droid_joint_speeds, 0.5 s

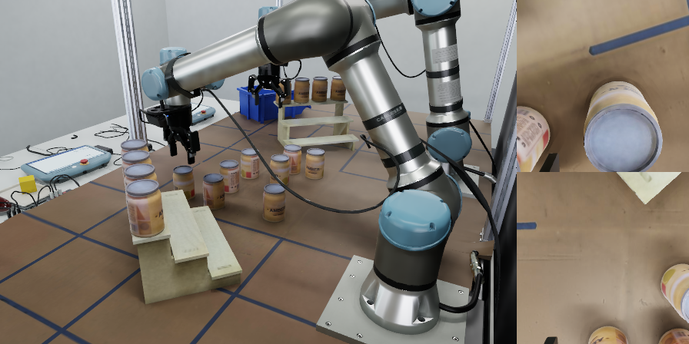R joints 96 -76 90 -105 -91 94, 573 -183 219, 0 0 -100, -100 -4 0, 87. L joints -96 -123 -78 -69 89 -79, 685 169 123, 0 0 -100, 96 -29 0, 87. Camera -47 1052 593, 43 -80 -41, -88 -47 0

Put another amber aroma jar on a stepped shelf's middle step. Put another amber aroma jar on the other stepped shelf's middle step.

[0.31, 0.00, 0.33, -0.33, 0.00, 0.31, 0.00, 0.00, 0.00, 0.00, 0.00, 0.00, 0.00, 0.00]
